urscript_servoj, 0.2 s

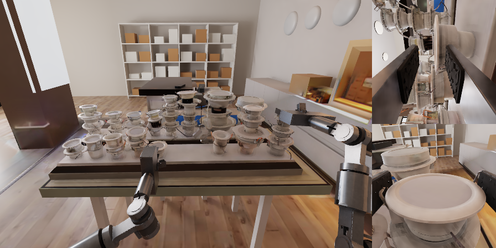R joints 156 -80 -74 -73 17 60 -17, 836 -470 224, 99 0 -11, -1 -100 -7, 87. L joints -120 -95 150 -90 56 67 20, 735 139 67, 100 -1 -3, -3 0 -100, 26. Torso joints 57. Base. Camera 47 3 487, 93 0 -38, 0 -100 -1
servoj([2.7222, -1.3947, -1.2870, -1.2788, 0.2903, 1.0454, -0.3005]) # right
rq_move(19) # right
servoj([-2.0882, -1.6513, 2.6227, -1.5777, 0.9726, 1.1686, 0.3534]) # left
rq_move(184) # left
set_torso([0.057])
set_base([0.000, 0.000, 0.0000])

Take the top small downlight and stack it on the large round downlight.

servoj([2.7199, -1.3950, -1.2870, -1.2788, 0.2912, 1.0437, -0.3006]) # right
rq_move(0) # right
servoj([-2.0733, -1.6648, 2.5707, -1.5098, 1.0305, 1.0888, 0.3246]) # left
set_base([0.000, 0.000, -0.0003])
